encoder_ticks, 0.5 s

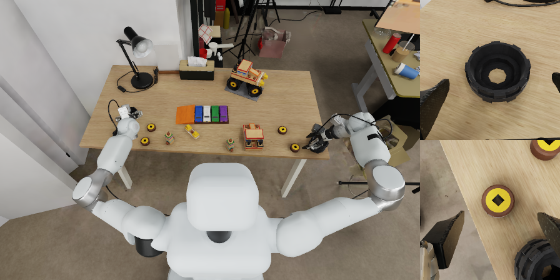R joints 51 23 -102 60 52 -4 -72, 534 -462 88, 22 45 -86, 90 -44 0, 76. L joints 10 -36 22 -72 -88 27 -36, 733 514 63, 74 29 -61, 37 -93 0, 97. Camera -171 20 1177, 55 2 -84, 2 -100 -1
2625,2307,889,2726,2644,2001,1233,76,2160,1635,2302,1226,1043,2352,1635,97

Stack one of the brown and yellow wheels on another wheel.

2582,2327,889,2712,2663,2032,1254,75,2159,1635,2304,1226,1044,2350,1633,98
